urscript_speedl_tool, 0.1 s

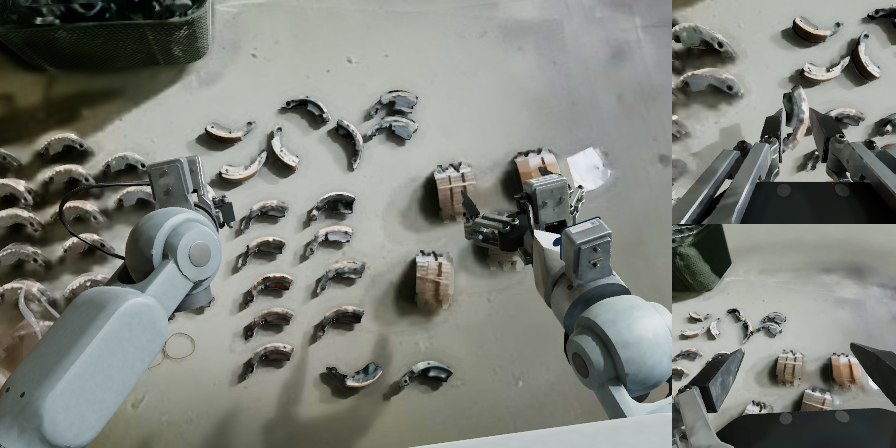R 202 975 327, -24 59 77, 96 1 29, 101. L -178 1108 338, -3 89 45, 98 -6 19, 25. Camera 1194, 0 96 27, 100 0 0

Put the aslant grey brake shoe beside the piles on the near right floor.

speedl(in_tool([0.000, 0.000, 0.000, 0.00, 0.00, 0.00]), a=5) # right
rq_move(0) # right
speedl(in_tool([0.000, 0.000, 0.000, 0.00, 0.00, 0.00]), a=5) # left
rq_move(255) # left
